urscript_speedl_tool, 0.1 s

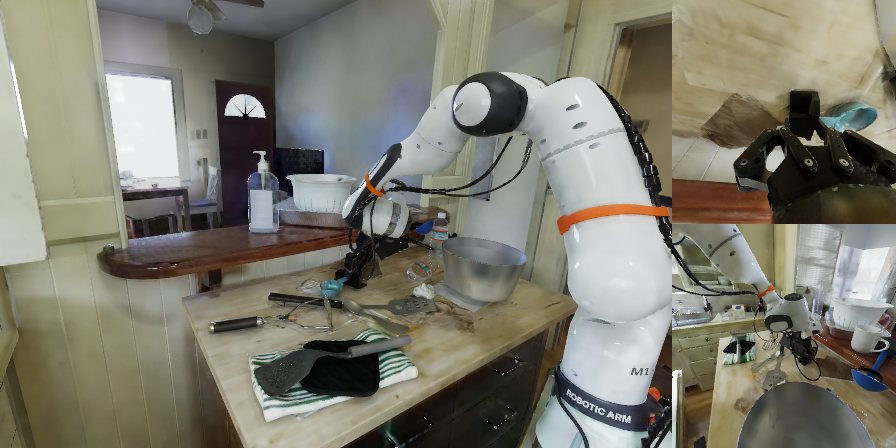R 72 442 1033, -28 93 26, -67 0 -74, 46. Camera 488, 1 26 97, 100 -3 0

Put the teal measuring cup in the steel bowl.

speedl(in_tool([0.003, -0.005, -0.200, -0.02, -0.01, -0.02]), a=5)
rq_move(237)
